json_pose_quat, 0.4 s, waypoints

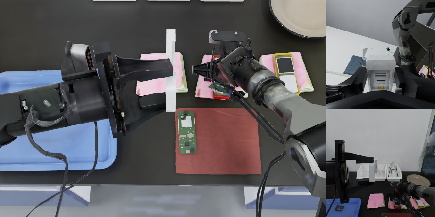R 433 -149 39, 40 -2 -92, 6 100 0, 48. L 210 3 430, 25 -97 -7, -30 0 -96, 47. Camera 5 -2 854, 38 1 -93, 0 -100 -1
{"right": {"position": [0.433, -0.149, 0.039], "rotation": [0.206, 0.030, 0.978, -0.006], "gripper": 0.048}, "left": {"position": [0.210, 0.003, 0.430], "rotation": [0.014, 0.196, -0.705, 0.681], "gripper": 0.047}}

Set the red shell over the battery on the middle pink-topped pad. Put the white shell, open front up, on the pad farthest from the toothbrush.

{"right": {"position": [0.434, -0.149, 0.036], "rotation": [0.204, 0.026, 0.979, -0.010], "gripper": 0.003}, "left": {"rotation": [0.015, 0.195, -0.706, 0.681], "gripper": 0.004}}
